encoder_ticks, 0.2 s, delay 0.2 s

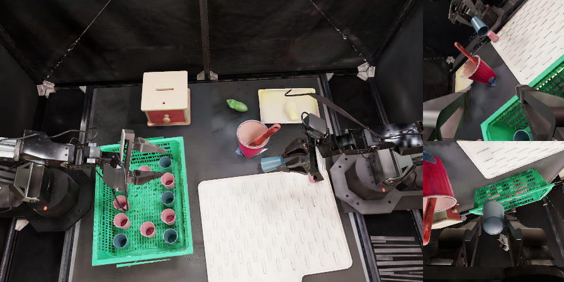R joints -1 -48 68 -1 11 19, 12 -183 184, 2 86 -51, -95 18 26, 31. L joints 2 -35 64 1 -7 43, 21 129 207, 4 -92 -40, -71 25 -66, 52. Camera -305 1 968, 45 0 -90, -5 -100 -2
2035,1507,2818,2038,2173,2262,31,2073,1650,2780,2064,1965,2537,52

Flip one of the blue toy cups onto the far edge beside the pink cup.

2007,1520,2754,2038,2565,2103,25,2125,1616,2664,2063,2431,2534,52
